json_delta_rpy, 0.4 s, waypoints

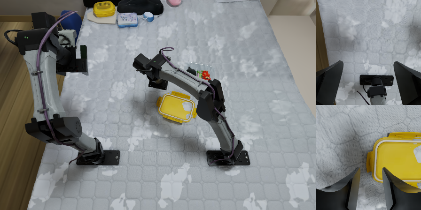R 338 16 123, 48 -21 -85, -29 -95 7, 38. L 279 363 313, 46 2 -89, 2 -100 -1, 87. Camera -169 36 889, 46 -1 -89, 0 -100 1

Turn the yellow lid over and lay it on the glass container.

{"right": {"position": {"x": -19.1, "y": 6.6, "z": -18.8}, "rotation": {"roll": -7.5, "pitch": 1.0, "yaw": -1.8}, "grip": 0.42}, "left": {"position": {"x": -0.1, "y": -0.2, "z": 0.1}}}
